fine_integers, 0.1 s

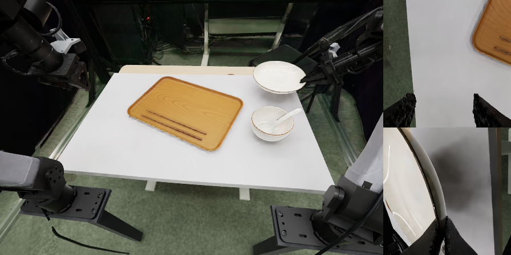R 446 -363 76, 19 68 -71, -19 -69 -70, 7. L 264 327 173, 28 -1 -96, -3 -100 0, 59. Camera -98 -54 465, 62 11 -78, 11 -99 -6
44591,-36318,7611,-23474,3141,-1303,660,26413,32726,17305,31059,-534,4384,5926

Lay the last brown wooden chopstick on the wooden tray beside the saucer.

44597,-36308,7624,-23465,3140,-1307,0,26294,32980,18840,30985,-120,5095,6024
